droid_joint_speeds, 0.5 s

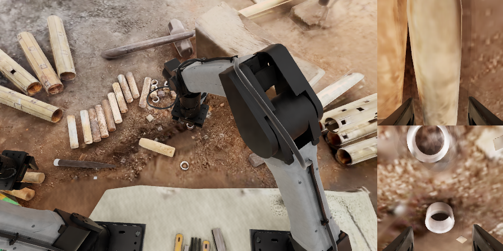R joints 36 139 95 -47 0 53, 352 31 29, 0 1 -100, -29 -96 0, 50. L joints 61 116 57 -30 0 -27, 152 503 36, 0 0 -100, 100 -4 0, 45. Camera 43 13 646, 44 3 -90, 5 -100 -2

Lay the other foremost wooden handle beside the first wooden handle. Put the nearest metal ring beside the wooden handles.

[0.00, 0.07, 0.08, -0.01, 0.00, 0.00, 0.49, 0.00, 0.08, 0.05, 0.03, 0.00, 0.00, 0.54]
